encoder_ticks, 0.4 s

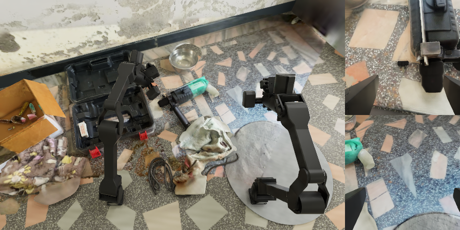R joints 0 69 73 -45 1 -1, 348 -312 285, 75 -2 -66, 0 -100 3, 86. L joints -11 129 125 -60 23 48, 512 145 152, 31 -46 -83, -89 -46 -8, 63. Camera -153 37 965, 52 2 -86, 0 -100 -2
2047,2838,2884,1532,2059,2035,86,1923,3520,3468,1365,2307,2595,63

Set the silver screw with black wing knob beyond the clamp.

2047,2838,2884,1532,2059,2035,86,1922,3512,3473,1350,2306,2593,60
